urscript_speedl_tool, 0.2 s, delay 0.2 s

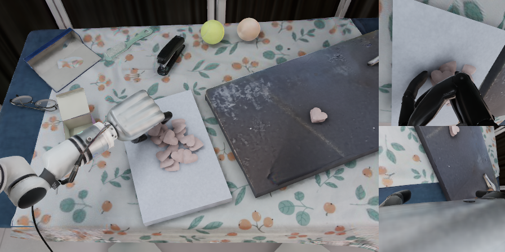R 445 599 285, -42 74 52, 12 -53 84, 97, tips -17 71 142, -22 155 140, -27 82 85, -45 82 84, -55 84 62. L -135 696 405, 32 95 -2, 81 -27 52, 46, tips 31 88 123, 48 127 134, 39 81 78, 58 80 75, 65 81 53. Camera 740, -6 86 51, 100 7 0

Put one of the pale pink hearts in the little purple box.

speedl(in_tool([0.000, 0.000, 0.000, 0.00, 0.00, 0.00]), a=5) # right
rq_move(2) # right
set_thumb([0.000, 0.000, 0.000]) # right
set_index([0.000, 0.000, 0.000]) # right
set_middle([0.000, 0.000, 0.000]) # right
set_ring([0.000, 0.000, 0.000]) # right
set_little([0.000, 0.000, 0.000]) # right
speedl(in_tool([0.003, 0.002, 0.001, 0.01, 0.00, 0.00]), a=5) # left
rq_move(207) # left
set_thumb([-0.003, 0.004, -0.006]) # left
set_index([0.000, 0.000, 0.000]) # left
set_middle([0.000, 0.000, 0.000]) # left
set_ring([0.000, 0.000, 0.000]) # left
set_little([0.000, 0.000, 0.000]) # left
